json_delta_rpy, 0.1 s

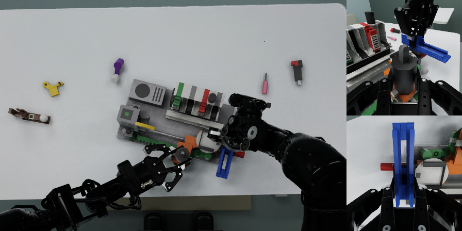R 350 -132 85, 1 -1 -100, 28 96 0, 33. L 318 -1 85, 47 -84 -26, -87 -49 0, 37. Camera 186 27 1243, 21 0 -98, -1 -100 0

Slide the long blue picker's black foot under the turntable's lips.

{"right": {"grip": 0.00}, "left": {"position": {"x": -0.6, "y": -2.2, "z": 0.0}, "grip": 0.00}}
